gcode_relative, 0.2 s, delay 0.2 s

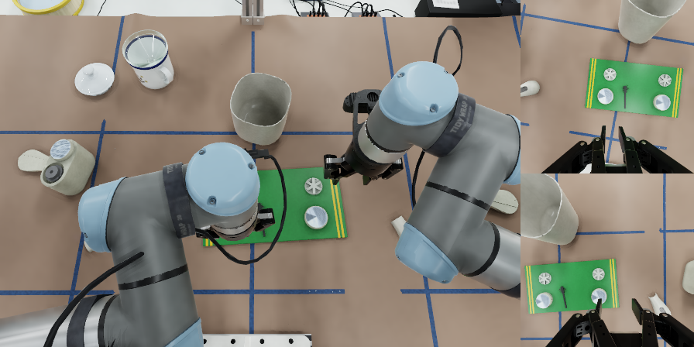R 415 -209 149, -1 0 -100, -2 -100 0, 61. L 311 18 150, 0 0 -100, 16 -99 0, 24. Camera 189 -15 792, 35 -1 -94, -1 -100 1

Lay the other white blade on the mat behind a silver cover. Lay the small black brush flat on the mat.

M2
